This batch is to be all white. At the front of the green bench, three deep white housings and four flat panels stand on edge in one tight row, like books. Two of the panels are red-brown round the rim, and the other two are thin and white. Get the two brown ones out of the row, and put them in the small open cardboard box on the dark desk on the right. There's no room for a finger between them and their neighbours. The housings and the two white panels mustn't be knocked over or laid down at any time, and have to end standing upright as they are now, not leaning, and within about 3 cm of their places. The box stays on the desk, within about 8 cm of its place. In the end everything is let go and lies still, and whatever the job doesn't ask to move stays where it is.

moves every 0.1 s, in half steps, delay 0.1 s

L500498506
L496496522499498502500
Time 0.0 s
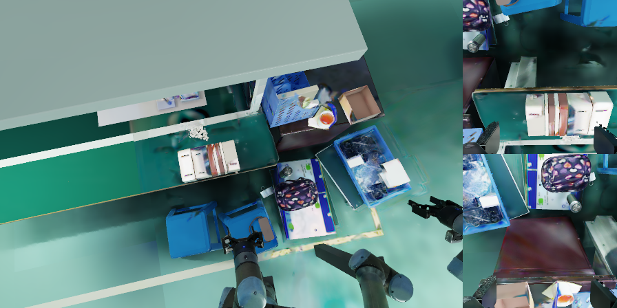C577 R687746262491588546401498486087 L506743233493587548401501484088

L493490546
L489486574495496506500
L483486599493496506500
L478494623492494509500
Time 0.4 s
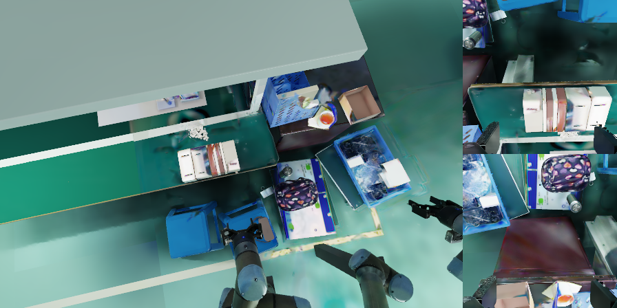C577 R687746262491588546401498486087 L505741245489588546402497482088

L469504643492494509500
L464518661490492509500
L458534675488492510500
L450556684488492510500
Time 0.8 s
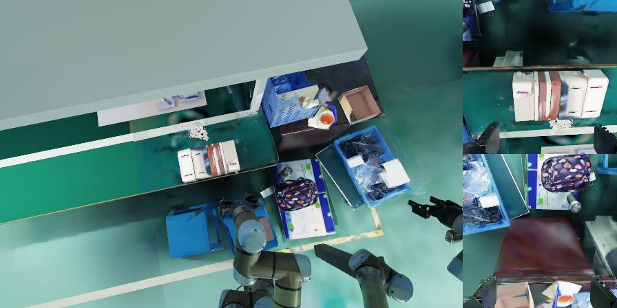C577 R687746262491588546401498486087 L499744273482590540403491478088

L441578689489492512500
L432602687489492512500
L428622680486492510500
L423640669486492508500
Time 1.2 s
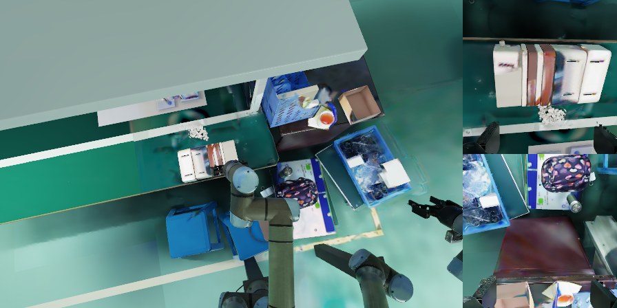C577 R687746262491588546401498486087 L487761307474591532405482474088

L422654652488494508500
L421662634488494510500
L423662615488494510500
L430654594490494507500
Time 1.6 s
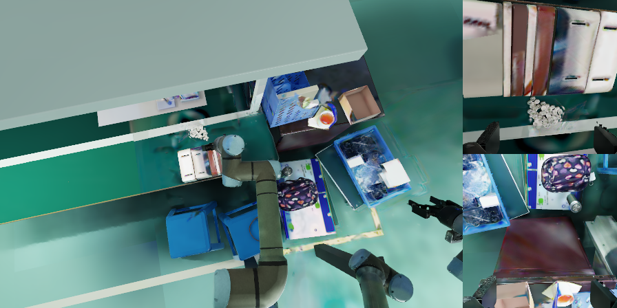C577 R687746262491588546401498486087 L475786330469592524407476472088

L438640573491496505500
L447620553493496504500
L461592537495498504500
L475556522
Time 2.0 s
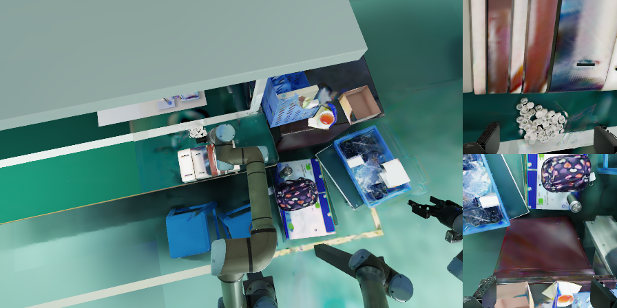C577 R687746262491588546401498486087 L464811343465592518409471471088

L488524510
L497506503
hold
hold
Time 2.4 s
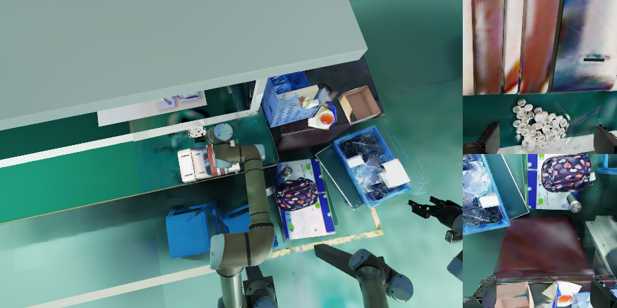C577 R687746262491588546401498486087 L462815345465592517409470471088

hold
L499510498
L501522496
L501530496
L501532496
L503530491498502501500
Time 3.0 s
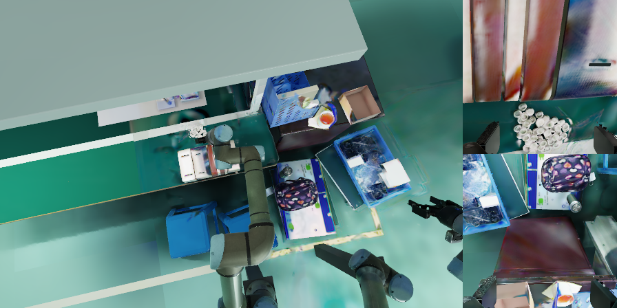C577 R687746262491588546401498486087 L462819344465592518409470471088

L504528486
L506518477
L505502475
L508496471
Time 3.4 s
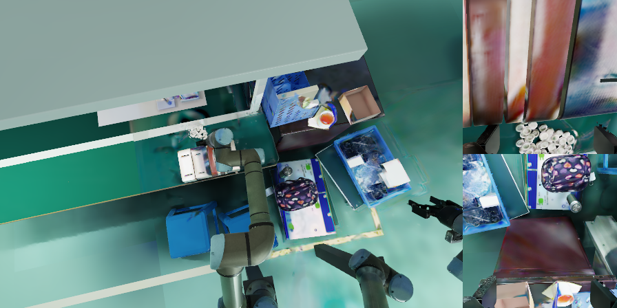C577 R687746262491588546401498486087 L463824341465592517409470472088

L508496471
L508498471
L506496471
L506498471
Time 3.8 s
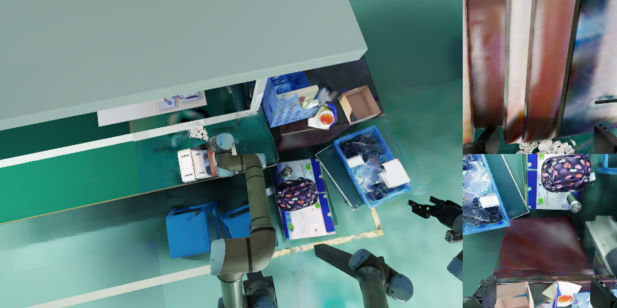C577 R687746262491588546401498486087 L464824336465592517409470472088

L506496471
L508496471
L507496473
L505496482
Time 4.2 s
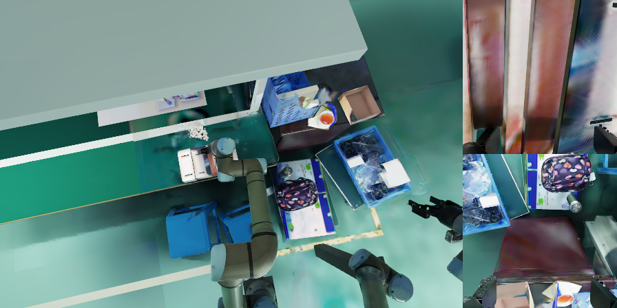C577 R687746262491588546401498486087 L465824330465592517409470472088

L504496484
L505498482
L504498480
L503486489
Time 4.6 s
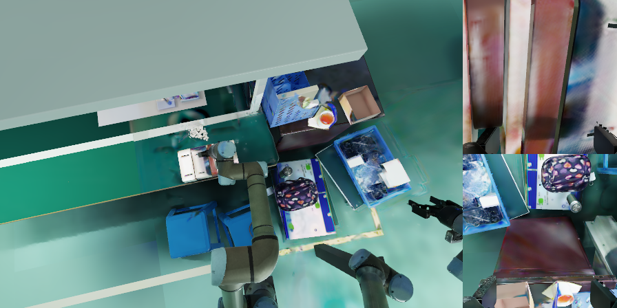C577 R687746262491588546401498486087 L466824326465592517409470472088

L501476498
L501468502
L499466504
L499464504
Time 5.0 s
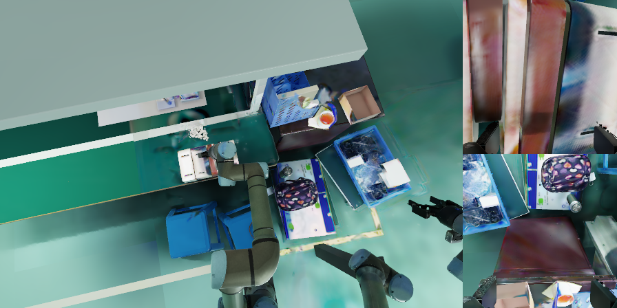C577 R687746262491588546401498486087 L466820326465592517409470472088

L499466504
L499476504
L499488502
L501494502
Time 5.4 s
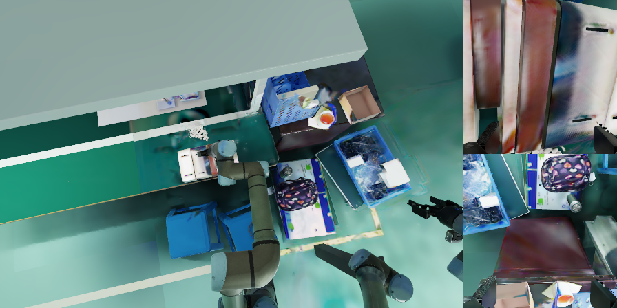C577 R687746262491588546401498486087 L466816326465592517409470472088

L501494502
L501496502
L501496502
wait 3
L465456487506496500500
L379348450523482501500
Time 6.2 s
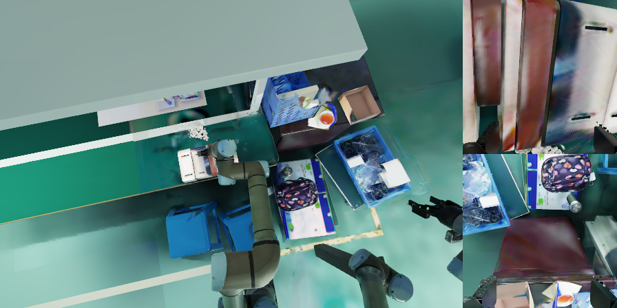C577 R687746262491588546401498486087 L465815327464592517409470472088

L283220387543466506500
L334282403533472505500
L334266362534470509500
L345264335534470511500
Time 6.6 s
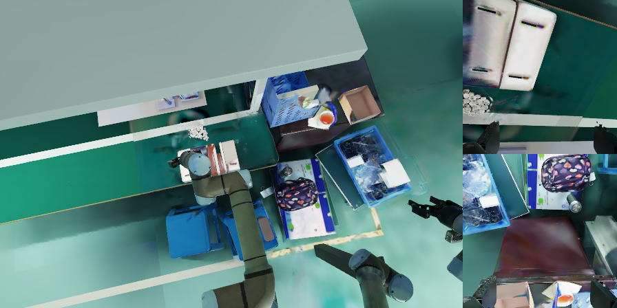C577 R687746262491588546401498486087 L435774310458586530416476451088

L367296354530474510500
L433388409516486506500
L478468467504494501500
L482474474
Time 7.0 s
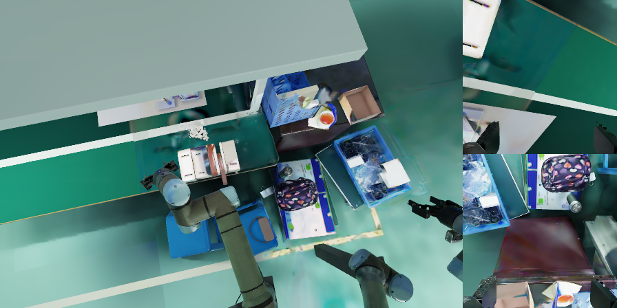C577 R687746262491588546401498486087 L415743287449578536425481436088

hold
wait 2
R499500504
R500496513
R496494530497498497500
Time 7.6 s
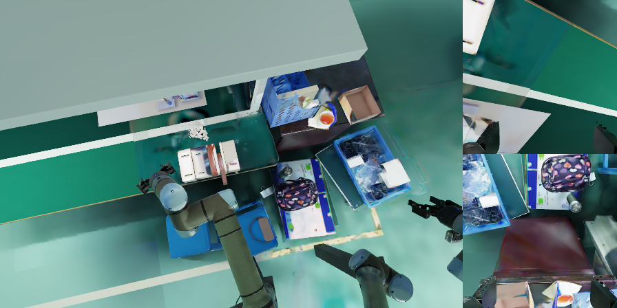C577 R686746263491588546401498486087 L415743287449578536426481436088

R493490548494498495500
R485490569494498493500
R476492588496498493500
R461494608498496492500
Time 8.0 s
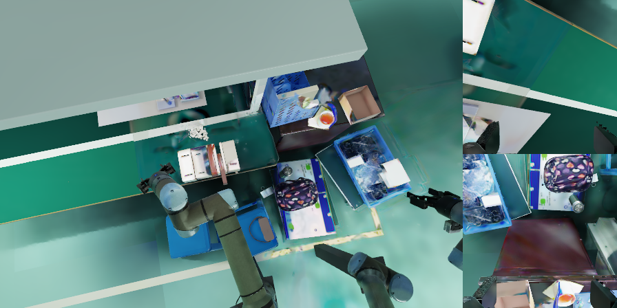C577 R685745272494590543401500485087 L415743287449578536426481436088

R440502626498496492500
R414508640499498490500
R380520652503498489500
R346530656507498489500
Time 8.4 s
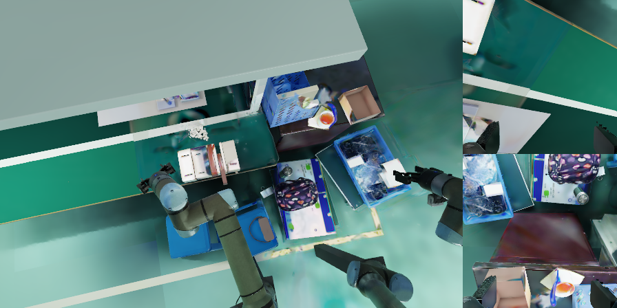C577 R673746296498591542402506483087 L415743287449578536426481436088

R308546653510498491500
R269558642512498492500
R233574619515498495500
R203586590518498499500
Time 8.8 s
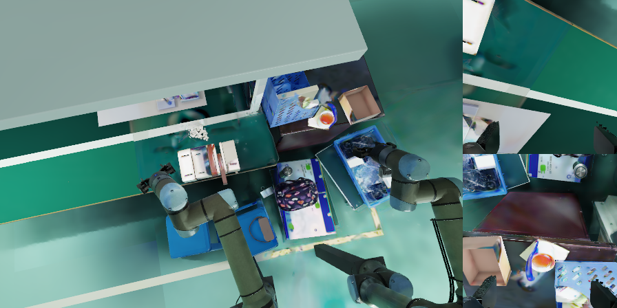C577 R630756325503587549403513482087 L415743287449578536426481436088

R305560545512498498500
R293568520513498500500
R257582497516498504500
R283574493514498504500
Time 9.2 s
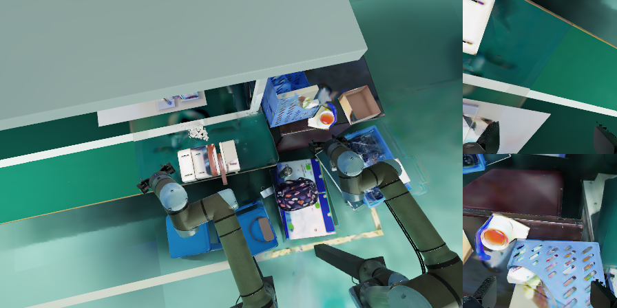C577 R594767332502583556403515482087 L415743287449578536426481436088

R292576468514498506500
R267588440517498509500
R293582443513496509500
R316580427513496509500
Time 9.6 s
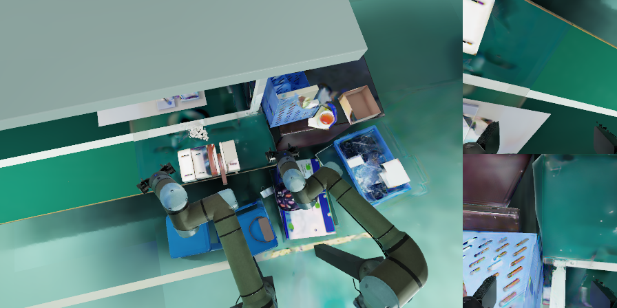C577 R550783325498577564402512482087 L415743287449578536426481436088

R308588403514496511500
R329578409513498509500
R359572406509498510500
R360574394510498512500
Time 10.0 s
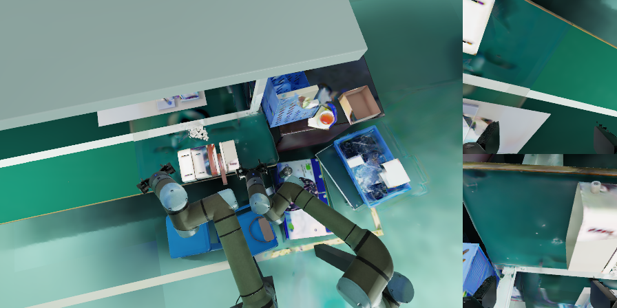C577 R520797310492571570402508481087 L415743287449578536426481436088

R329596359513496515500
R372578377510498512500
R411558405507498508500
R447536441504498505500
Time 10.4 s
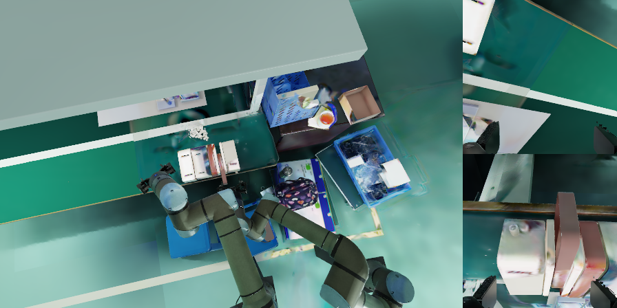C577 R494812288486566574402502479087 L415743287449578536426481436088

R478516475
R494504493
hold
hold
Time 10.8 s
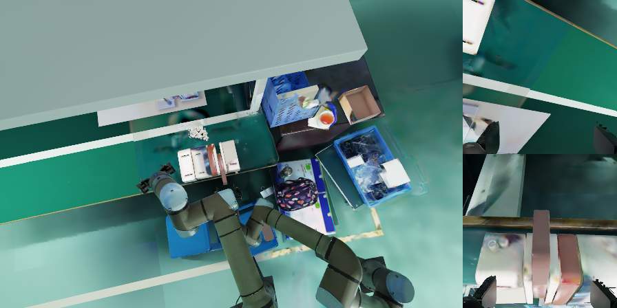C577 R489815283484564575402500479087 L415743287449578536426481436088

hold
R498506507500500500460
R496514516500500500460
R496520522500500500460
R497520526500500500471
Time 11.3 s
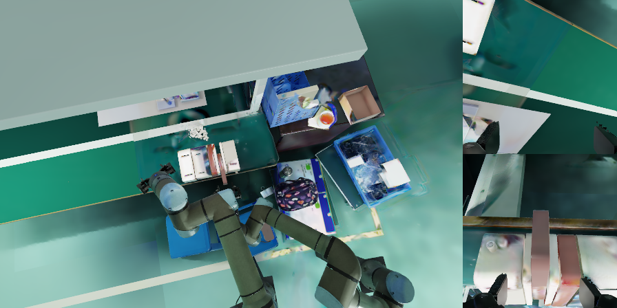C577 R489816284484564575402500479062 L415743287449578536426481436088

R497518524500500500486
R495518526500500500495
R495520525
R497520524
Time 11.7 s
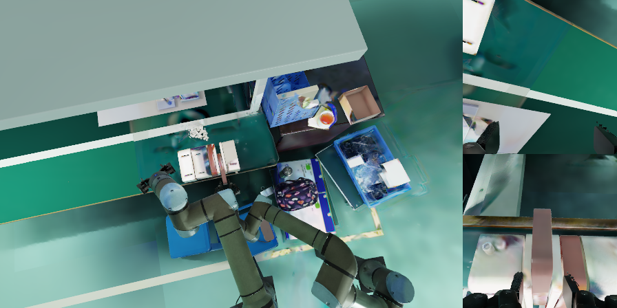C577 R488819288484564575402500479041 L415743287449578536426481436088

R497520524
R497520526
R495520526
R497520524
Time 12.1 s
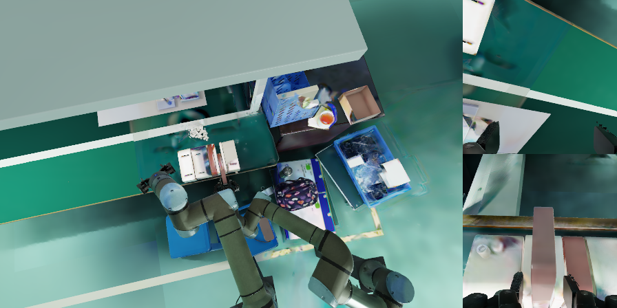C577 R487823293484564575402500479041 L415743287449578536426481436088

R497514518
R498510513
R498506507500500500460
R500506506500500500460
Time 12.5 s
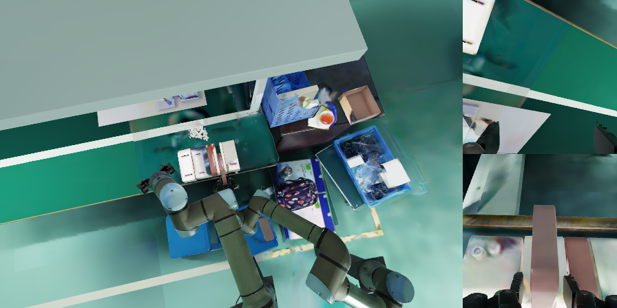C577 R487825295484564575402500479040 L415743287449578536426481436088

R501504504500500500460
R501502502500500500476
R501502502500500500478
R501502502500500500478
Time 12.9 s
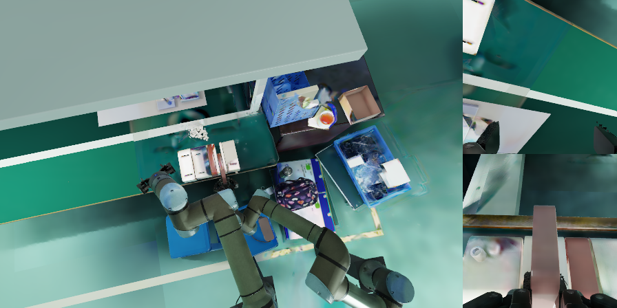C577 R487826296484564575402500479022 L415743287449578536426481436088

R500496500500500500478
R500490500
R502478499
R501466498
R501458498
R501464496
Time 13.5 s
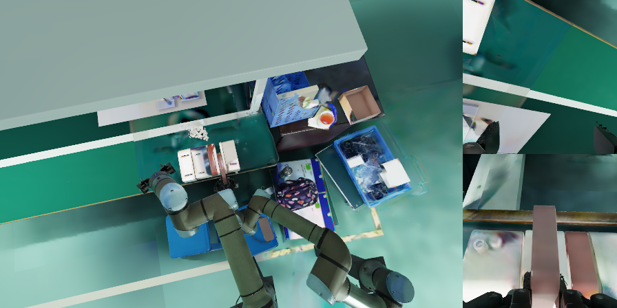C577 R487822296484564575402500479022 L415743287449578536426481436088

R501464496
R499462496
R499460496
R499460496
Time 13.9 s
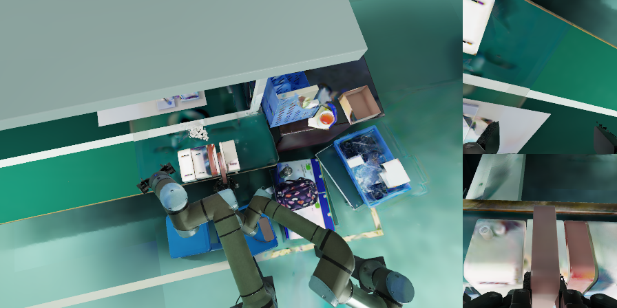C577 R487817295484565575402501479022 L415743287449578536426481436088

R500460494
R498460494
R499460496
R499470498
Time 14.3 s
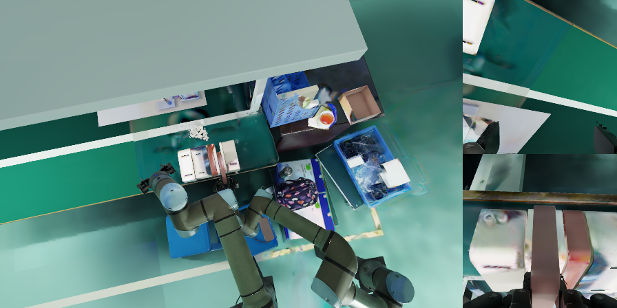C577 R487811295484565575402501479022 L415743287449578536426481436088

R499470496
R499468496
R499460496
R501458496
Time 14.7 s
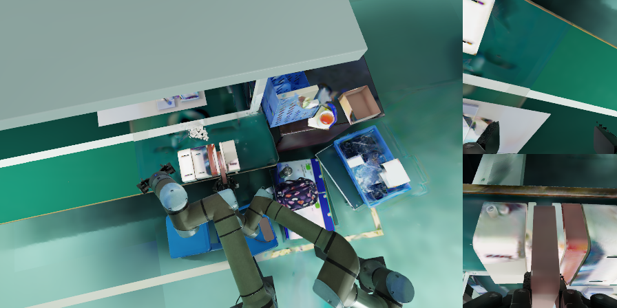C577 R487806294484565575402501479022 L415743287449578536426481436088

R501458496
R500458494
R499470496
R499482496
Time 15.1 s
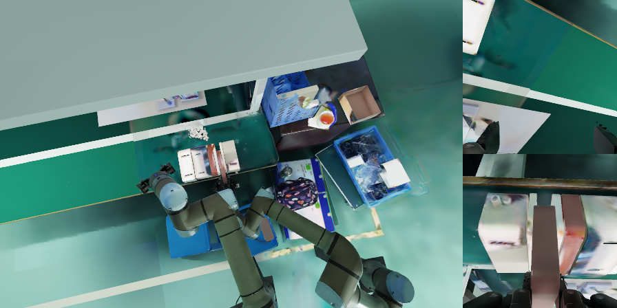C577 R488800294484565575402501479022 L415743287449578536426481436088

R498492499
R499494498
R499494498
R499496498
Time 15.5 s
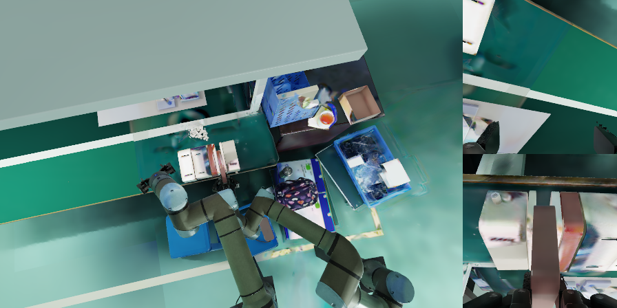C577 R488799294484565575402500479022 L415743287449578536426481436088

R499496498
R500496500
hold
hold
hold
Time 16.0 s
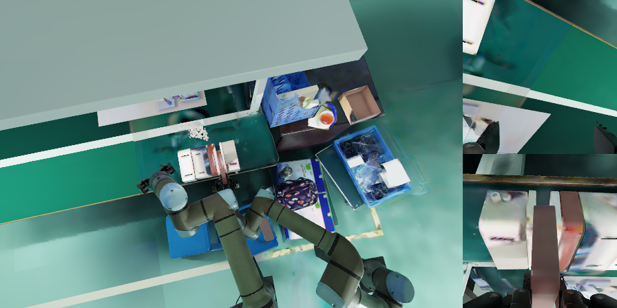C577 R488799293484564575402500479022 L415743287449578536426481436088

hold
R512492511
R547474540498500499490
R601448579495500497490
R658422612493500496490
R705404623491498498490
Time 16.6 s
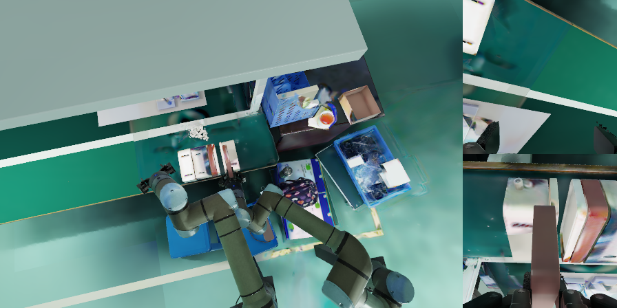C577 R499793302485566574402501479022 L415743287449578536426481436088

R748392618491498498490
R777392597492498500490
R683432554
R689438532498498501490
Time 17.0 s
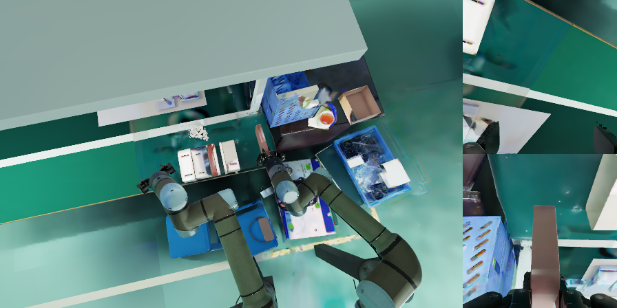C577 R548772323484570570402500478022 L415743287449578536426481436088

R715440513498496499490
R785424499498496501490
R750442470501496502490
R713462451502496501490
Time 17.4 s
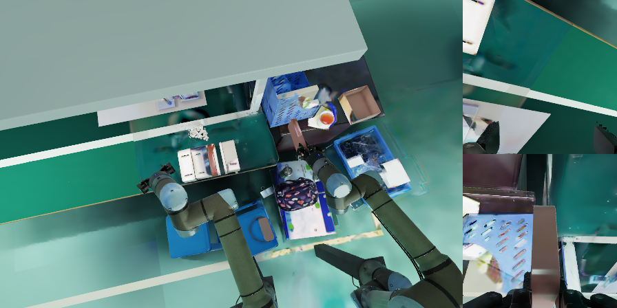C577 R584762324483571568403500476022 L415743287449578536426481436088

R669476445504496501490
R624486453
R572494468
R530498487
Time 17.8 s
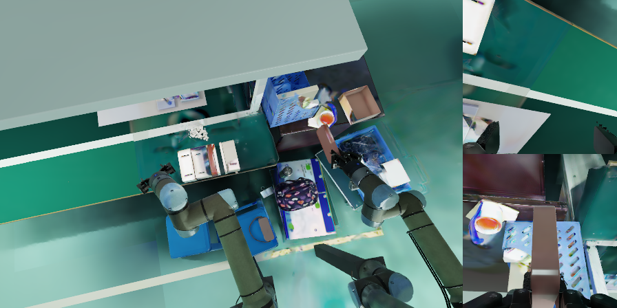C577 R615757314481569570403500474022 L415743287449578536426481436088

R507504496
R500504500
R500504500
hold
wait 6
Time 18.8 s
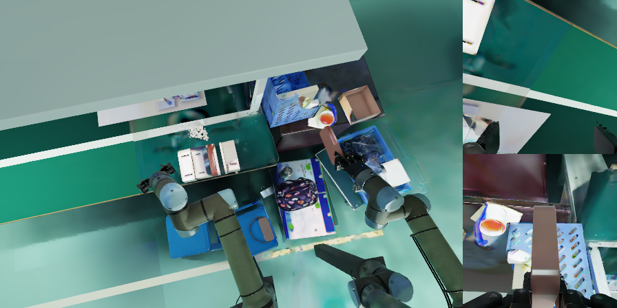C577 R616758314481569570404500474022 L415743287449578536426481436088

R505502515
R521508556499498498490
R547516617499498496490
R581528674496496495490
R618546713494496495490
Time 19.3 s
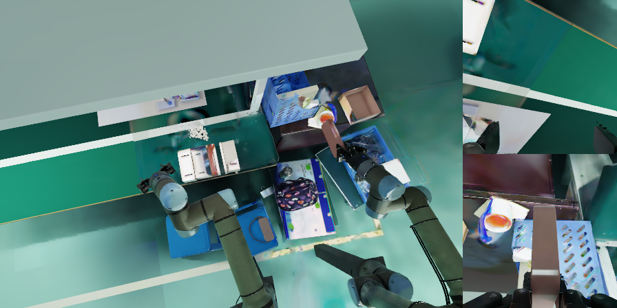C577 R623761331481571568404501472022 L415743287449578536426481436088

R655566734493496498490
R691586735494496500490
R632560649
R648570633
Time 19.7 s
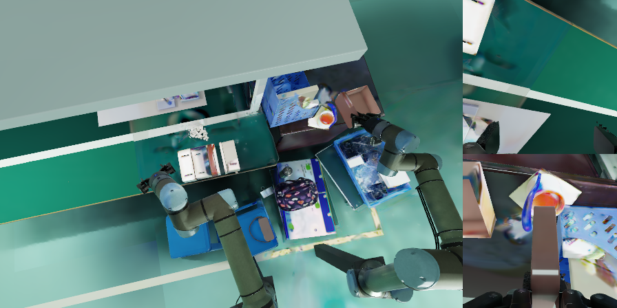C577 R650773367480573565405501470022 L415743287449578536426481436088

R673584634
R656574617
R643572589500498500490
R648574577501496502490
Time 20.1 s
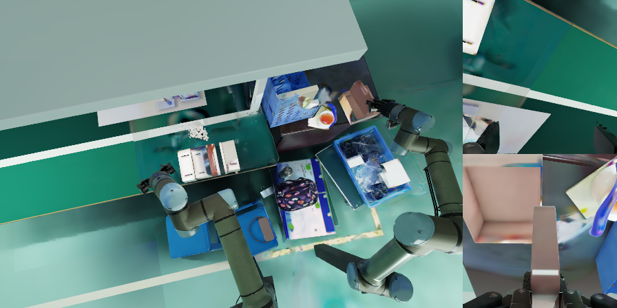C577 R677787390480574565405501469022 L415743287449578536426481436088

R675588584
R610556547
R547524519
R512504505
